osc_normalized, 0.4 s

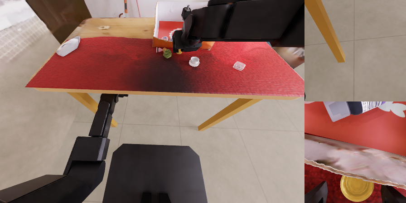R 657 -89 19, 55 10 -83, 17 -98 0, 53. L 618 257 -210, 87 6 -50, -2 -99 -15, 99. Base. Camera 219 23 286, 50 2 -86, 4 -100 0

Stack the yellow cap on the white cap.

[0.002, 0.002, -0.003, -0.001, 0.000, 0.003, 0.64, 0.000, 0.000, 0.000, 0.000, 0.000, 0.000, -0.98, 0.000, 0.000, 0.000]
